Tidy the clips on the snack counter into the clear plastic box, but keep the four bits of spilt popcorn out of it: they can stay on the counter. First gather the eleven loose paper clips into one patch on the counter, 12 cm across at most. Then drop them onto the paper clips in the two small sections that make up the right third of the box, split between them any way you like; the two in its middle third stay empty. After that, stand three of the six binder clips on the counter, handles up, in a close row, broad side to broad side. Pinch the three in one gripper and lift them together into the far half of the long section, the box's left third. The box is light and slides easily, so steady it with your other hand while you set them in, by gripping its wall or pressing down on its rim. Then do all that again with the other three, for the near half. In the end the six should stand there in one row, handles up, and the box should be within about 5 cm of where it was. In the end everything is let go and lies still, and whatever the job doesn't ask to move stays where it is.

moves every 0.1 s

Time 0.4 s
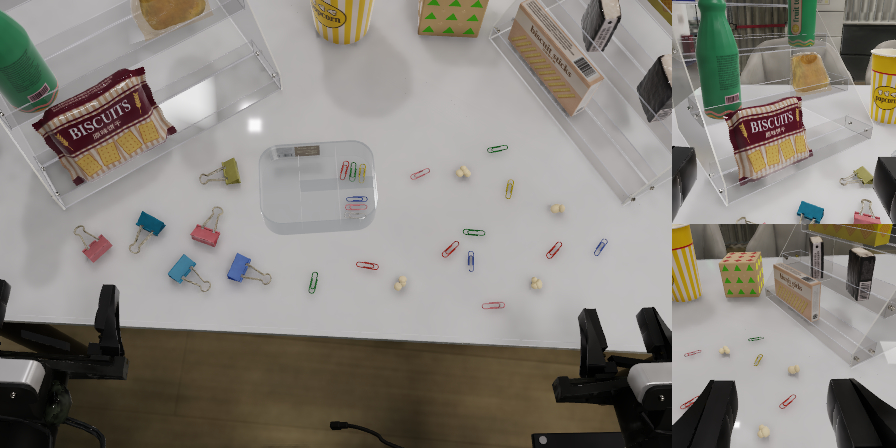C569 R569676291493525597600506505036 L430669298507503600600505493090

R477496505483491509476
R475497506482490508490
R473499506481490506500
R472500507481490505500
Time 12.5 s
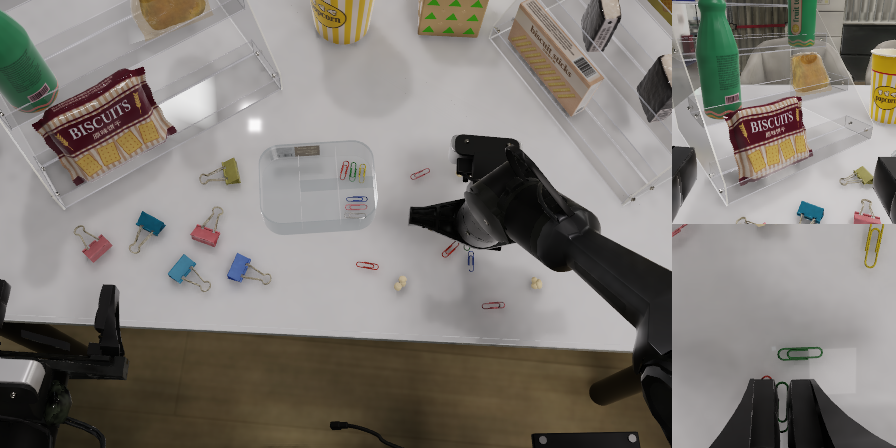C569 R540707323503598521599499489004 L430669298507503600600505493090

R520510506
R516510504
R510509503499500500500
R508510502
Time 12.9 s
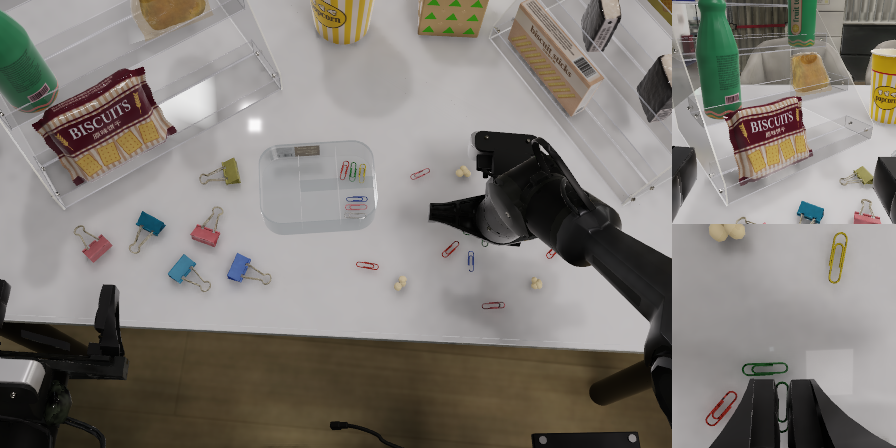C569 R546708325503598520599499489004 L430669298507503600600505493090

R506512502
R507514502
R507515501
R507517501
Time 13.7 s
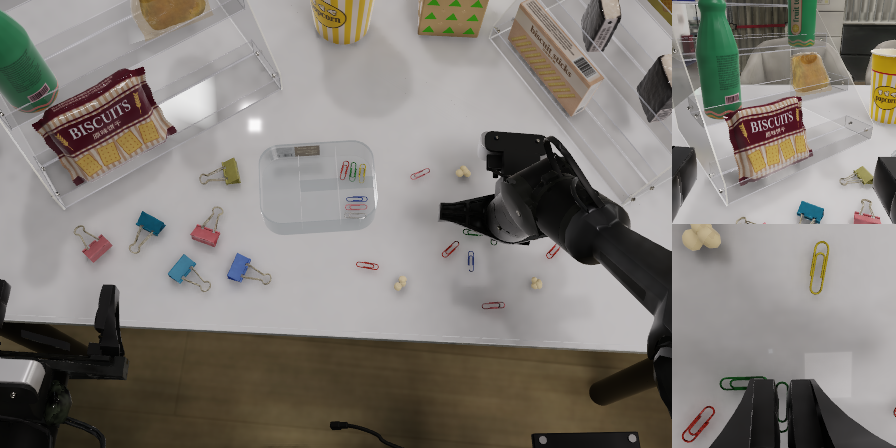C569 R549709326503598521599499489004 L430669298507503600600505493090

R501511499
R500511499
R500511499
R500509499
R501505499
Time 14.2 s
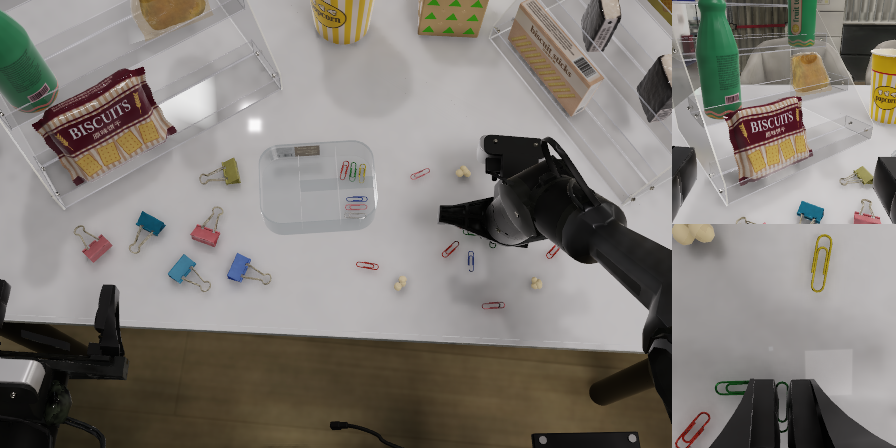C569 R549712326503598520599499489004 L430669298507503600600505493090

R500502499
R500501500
hold
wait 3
R500500500501499500515
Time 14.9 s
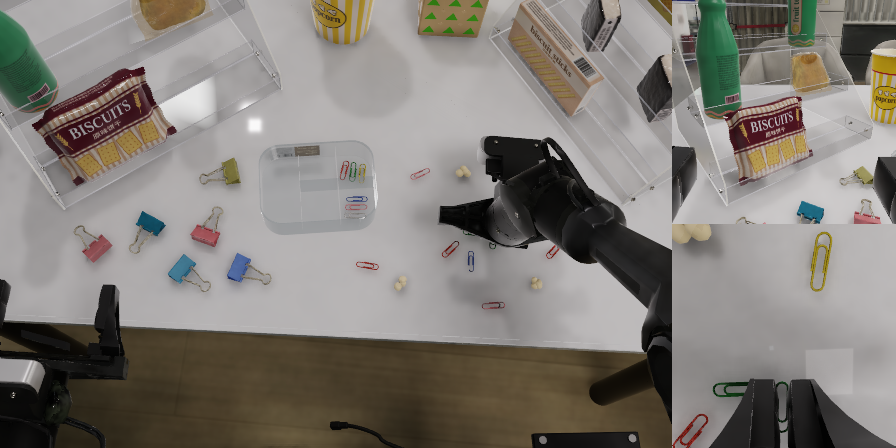C569 R550712326503598520599499489006 L430669298507503600600505493090

R500500500501499500515
R500500500500500500509
hold
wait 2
R502491505500501499500
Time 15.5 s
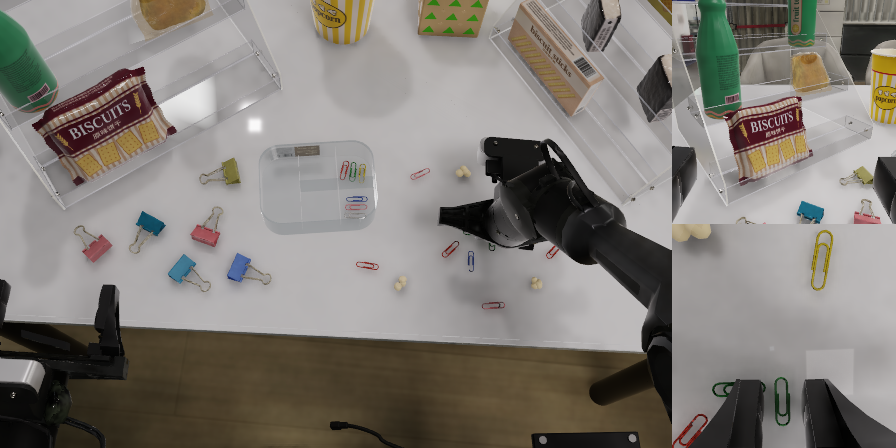C569 R550712326503598520599500489017 L430669298507503600600505493090

R504484511500502499500
R508483519500504500500
R511486523500505500500
R510491522500504500500
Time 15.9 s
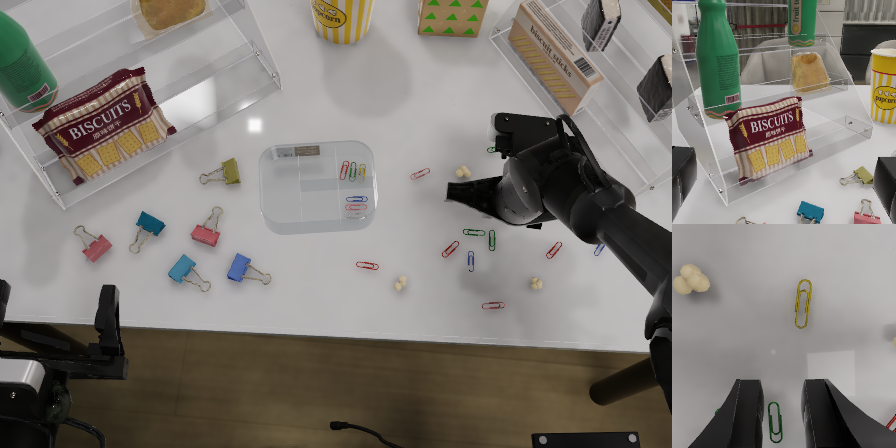C569 R552708332504598521599500485017 L430669298507503600600505493090

R509495519499504500500
R506496514
R505497511500503500500
R504497509
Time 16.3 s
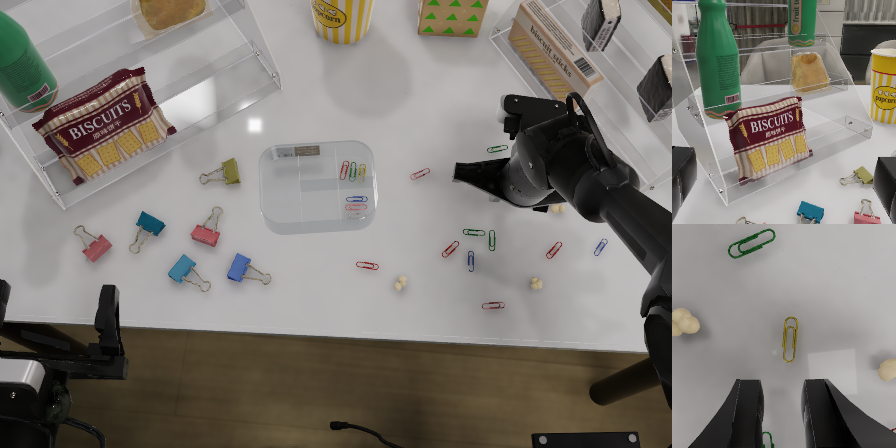C569 R554708336504598520598499482017 L430669298507503600600505493090

R504497509500503500500
R504497510500503500500
R504496509500503500500
R504496509500503500500
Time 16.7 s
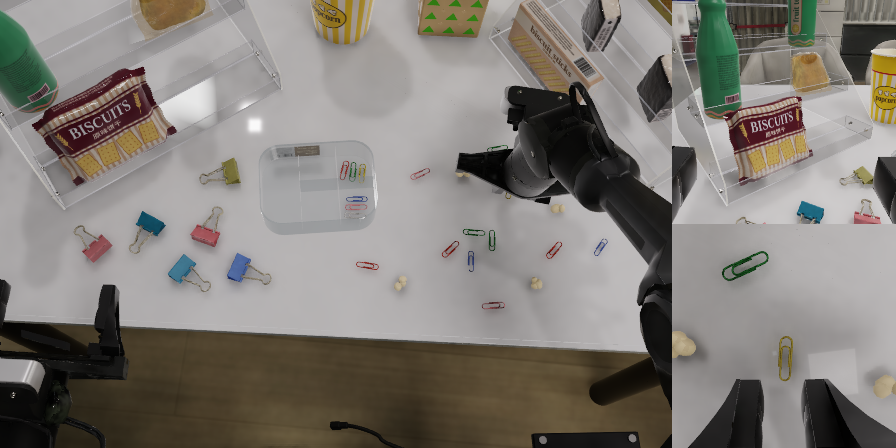C569 R555708339505598520598499480017 L430669298507503600600505493090

R503496507
R502496504
R501497502
R500496501
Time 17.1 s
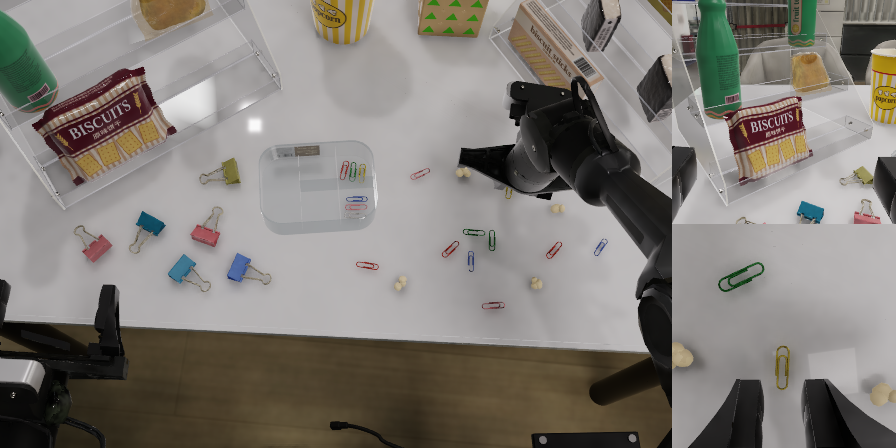C569 R556708340505598520598499479017 L430669298507503600600505493090

R500496501
R500496501
R500497501
R500497501
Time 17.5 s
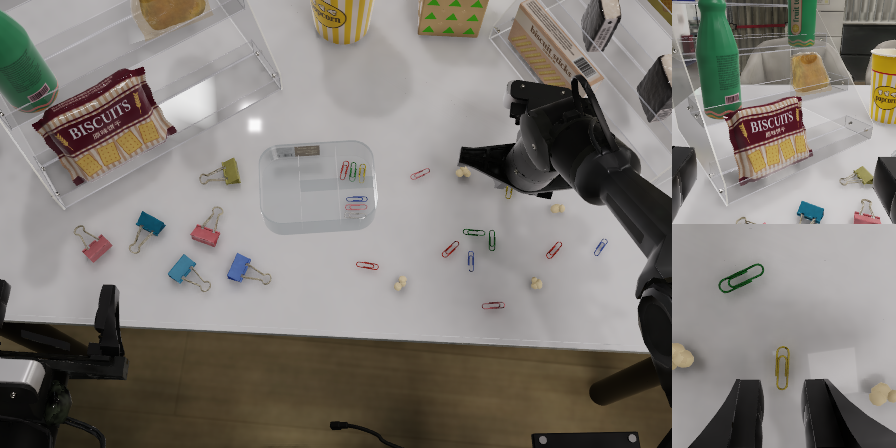C569 R556707340505598519598499479017 L430669298507503600600505493090

R500498501
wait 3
R501505505
R502511509500500502500
R502516510
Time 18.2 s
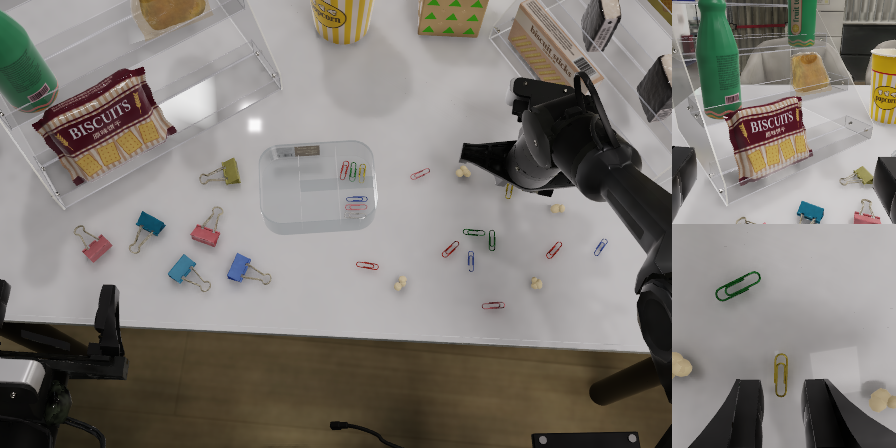C569 R557708342505598519597500477017 L430669298507503600600505493090

R500519509
R499516507
R498513505
R499510504
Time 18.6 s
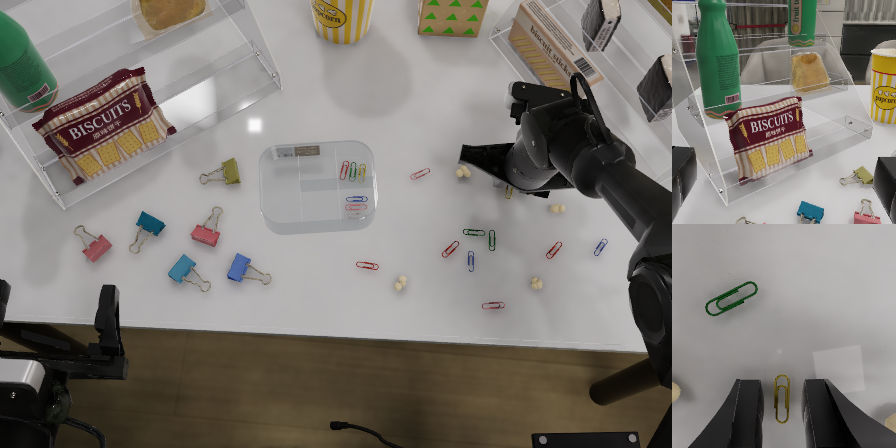C569 R557713343504598519597501476017 L430669298507503600600505493090

R499509502
R500507501501499501495
R500506500501499501495
R500505499500499500495
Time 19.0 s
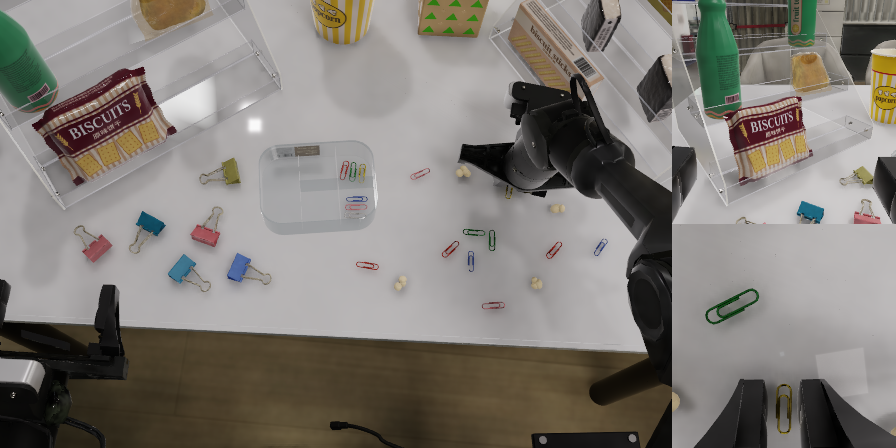C569 R557714344503598520597502476013 L430669298507503600600505493090

R499505499500499500495
R499504499500499500495
R499504499500498500495
R499504499500499500495
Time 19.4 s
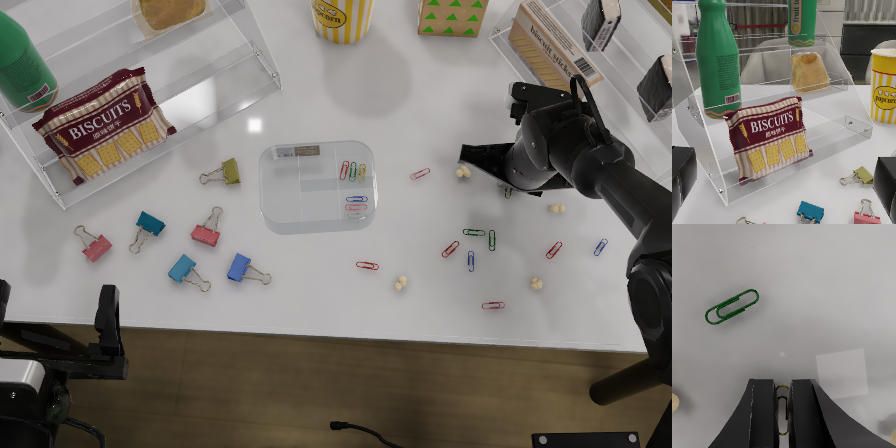C569 R557714344503598520597502476004 L430669298507503600600505493090

R499504499
R499503499
R499503499
R499503499
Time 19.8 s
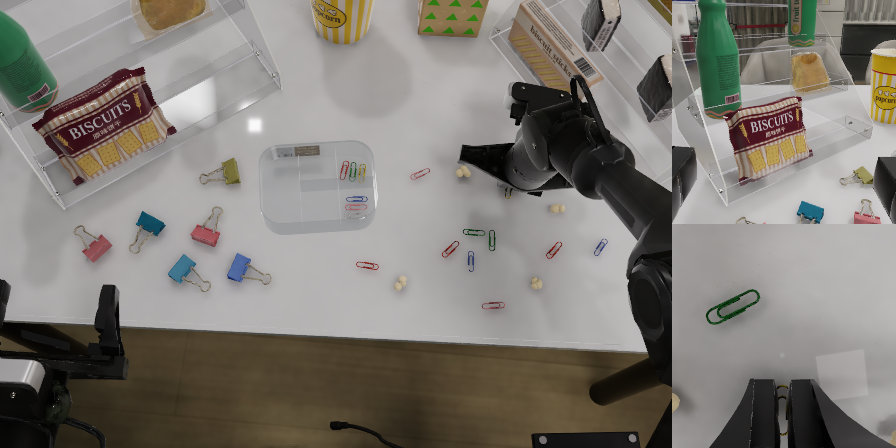C569 R557714344503598520597502477003 L430669298507503600600505493090

R500492498499499500508
R500480498
R500481498
R500482500
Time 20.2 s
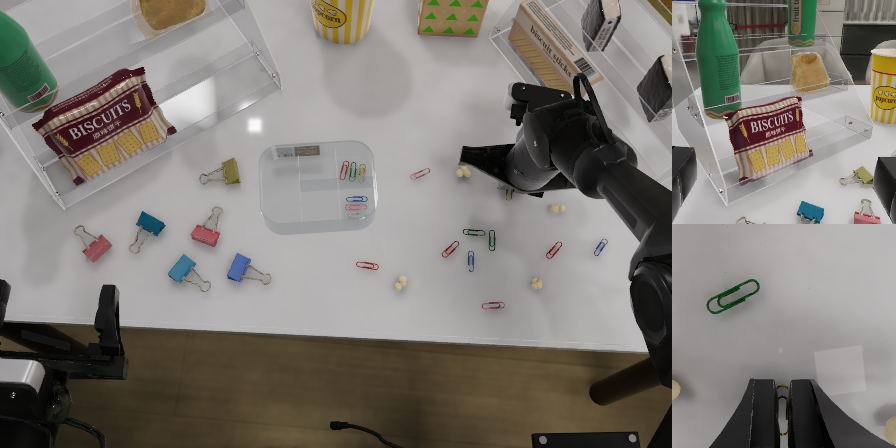C569 R557713343503598518597501478004 L430669298507503600600505493090

R500486502
R500488503
R500488502
R500488502
